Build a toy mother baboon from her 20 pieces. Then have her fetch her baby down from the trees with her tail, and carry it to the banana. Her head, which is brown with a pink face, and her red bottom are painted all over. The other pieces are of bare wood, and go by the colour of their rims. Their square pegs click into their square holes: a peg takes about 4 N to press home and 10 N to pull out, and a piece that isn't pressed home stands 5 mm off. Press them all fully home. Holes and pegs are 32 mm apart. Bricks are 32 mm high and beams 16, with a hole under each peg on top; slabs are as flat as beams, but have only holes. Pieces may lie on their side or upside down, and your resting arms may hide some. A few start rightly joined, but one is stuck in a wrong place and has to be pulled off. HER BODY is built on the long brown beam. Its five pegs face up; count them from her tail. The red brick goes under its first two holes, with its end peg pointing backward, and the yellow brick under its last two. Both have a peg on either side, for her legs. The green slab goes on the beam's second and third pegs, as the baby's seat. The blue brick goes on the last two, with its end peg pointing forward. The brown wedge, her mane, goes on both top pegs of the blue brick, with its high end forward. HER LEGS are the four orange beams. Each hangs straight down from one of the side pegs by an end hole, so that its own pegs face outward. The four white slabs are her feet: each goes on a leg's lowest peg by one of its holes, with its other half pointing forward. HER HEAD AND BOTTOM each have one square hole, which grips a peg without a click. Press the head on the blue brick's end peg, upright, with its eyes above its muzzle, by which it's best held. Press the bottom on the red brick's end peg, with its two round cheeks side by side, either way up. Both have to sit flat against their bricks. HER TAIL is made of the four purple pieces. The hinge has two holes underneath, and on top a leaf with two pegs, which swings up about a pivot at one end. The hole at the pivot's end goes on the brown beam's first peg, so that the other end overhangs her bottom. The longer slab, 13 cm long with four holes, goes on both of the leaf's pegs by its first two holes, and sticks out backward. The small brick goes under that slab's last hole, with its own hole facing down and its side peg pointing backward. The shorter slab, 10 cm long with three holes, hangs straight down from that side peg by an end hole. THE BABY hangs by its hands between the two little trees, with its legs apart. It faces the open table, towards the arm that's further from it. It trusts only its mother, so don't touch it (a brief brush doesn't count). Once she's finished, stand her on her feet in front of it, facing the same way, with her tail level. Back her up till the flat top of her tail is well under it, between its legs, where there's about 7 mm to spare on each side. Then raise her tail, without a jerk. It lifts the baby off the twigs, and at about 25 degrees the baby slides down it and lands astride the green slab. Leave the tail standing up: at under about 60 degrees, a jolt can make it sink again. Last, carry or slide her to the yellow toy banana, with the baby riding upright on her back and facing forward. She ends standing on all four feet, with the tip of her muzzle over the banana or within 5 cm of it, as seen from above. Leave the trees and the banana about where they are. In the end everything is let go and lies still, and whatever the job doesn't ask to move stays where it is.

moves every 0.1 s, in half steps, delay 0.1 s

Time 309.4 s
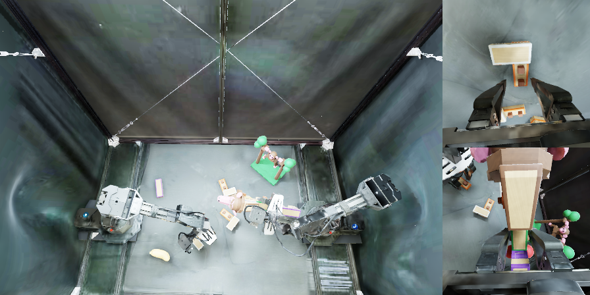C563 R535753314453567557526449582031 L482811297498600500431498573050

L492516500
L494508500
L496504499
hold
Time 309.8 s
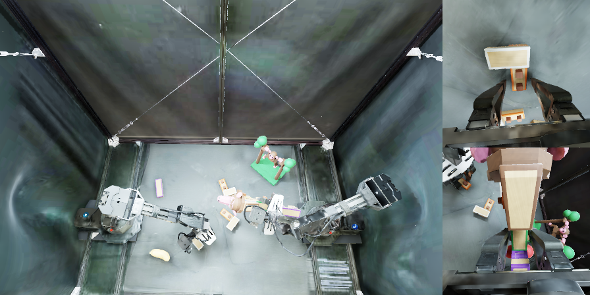C563 R535753314453567557526449582031 L480813297496600501431497573050

hold
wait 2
R500496492501494502490 L500500500501500498460
R500492485503490505490 L500500500501500498460
R496482466508476508490 L502500501501500498463
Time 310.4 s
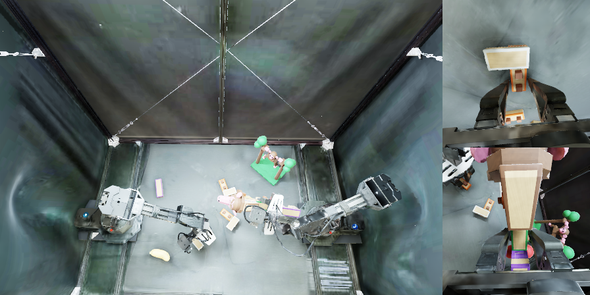C563 R534752313450566556525449582031 L480814297496600501431497573030

R499478450510464511490 L502498499500500500470
R501470432513452514490 L500498500500500500470
R505466425516446519490 L500498500500500500470
R509466420518442519490 L502494501
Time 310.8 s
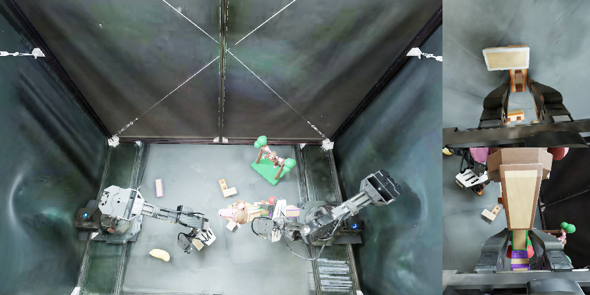C563 R534746303433558547511445583031 L480814297496600501431497573030

R511464416517440521490 L502488501
R518466416515442521490 L498472499
R522466415515442522490 L496456499
R527470418517444523490 L476442498
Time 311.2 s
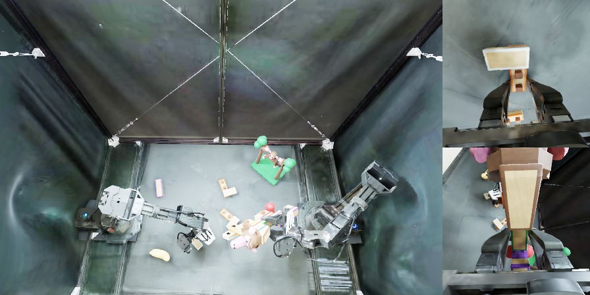C563 R537738286412542521488437577031 L478811298494600501432495573030

R527472418517444523490 L457436497500504494490
R515486427524450519490 L445438488503516490490
R499500434529458516490 L444444475504526486490
R472526449537470510490 L473436454506544479490
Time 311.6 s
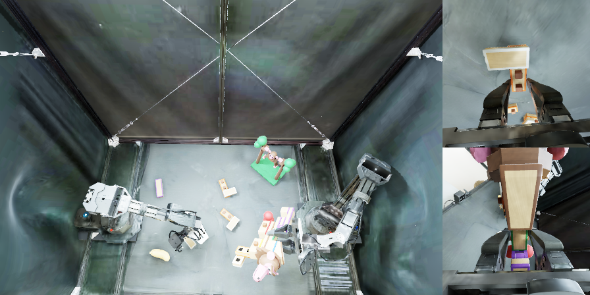C563 R539734274404529499477426563031 L470801295500600503439498579030

R451548456544476505490 L504424437509560473490
R435572471548482498490 L532406417511570466490
R429586486548488492490 L546392404512574462490
R433596495544488489490 L550374395513574458490
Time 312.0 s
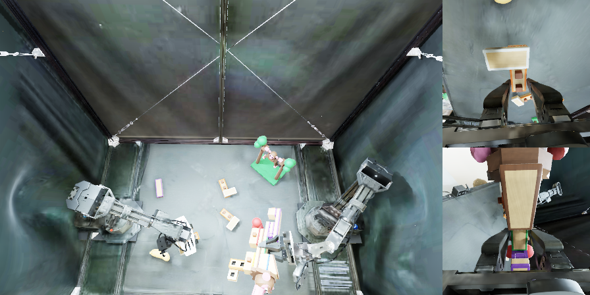C563 R529742269404529496472413541031 L473789284516598506472499596030

R438602500541486486490 L545368392513572458490
R447606507540486481490 L546372402513562460490
R453610513537486479490 L549380414511552464490
R465602516530488479490 L569408441508532471490
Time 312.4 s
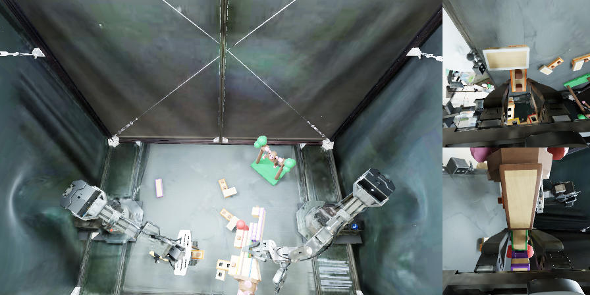C563 R518759270407538496462409517031 L481770266539592502512493599030

R475594518526490480490 L587432461506516479490
R486574515519492484490 L594478487503500488490
R495556513512494487490 L595506502502494494490
R502534509506498491490 L576520511501494496490
